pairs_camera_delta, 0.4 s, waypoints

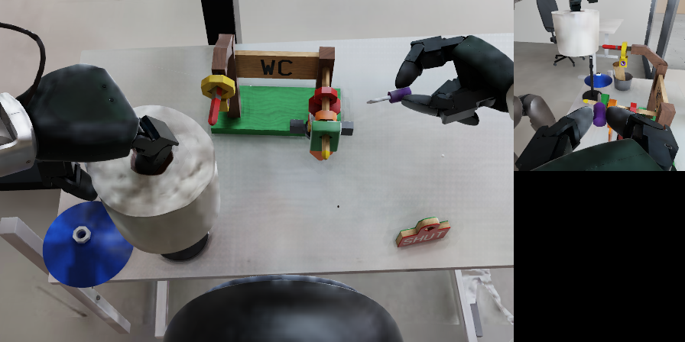R 171 -88 673, -93 33 15, -23 -86 46, 12, tips -13 77 129, -13 98 127, -50 44 61. L -132 7 552, 9 65 75, 92 -35 20, 38, tips 29 62 122, 32 109 128, 53 42 46. Camera 766, -3 -46 -89

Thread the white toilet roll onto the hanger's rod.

R: position x=+0 y=+0 z=+0 rotation rx=+0.1 ry=+0.3 rz=-0.8 grip=-12 thumb thumb_x=+0 thumb_y=+0 thumb_z=+0 index index_x=+0 index_y=+0 index_z=+0 middle middle_x=+0 middle_y=+0 middle_z=+0 | L: position x=-11 y=-14 z=+13 rotation rx=+0.1 ry=-1.3 rz=-3.2 grip=-38 index index_x=+0 index_y=+0 index_z=+0
